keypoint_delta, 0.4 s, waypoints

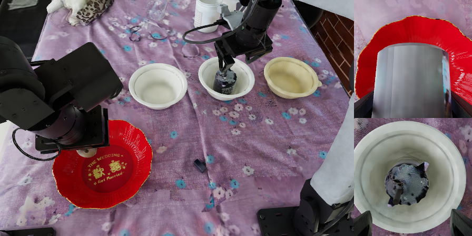R 167 445 471, -6 99 14, 91 0 41, 76. L -158 422 235, -2 95 33, 99 -3 14, 64. Camera 557, 3 83 56, 100 -4 0

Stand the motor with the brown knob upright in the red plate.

R500500500505500502496500498 L478492527511499454604515436
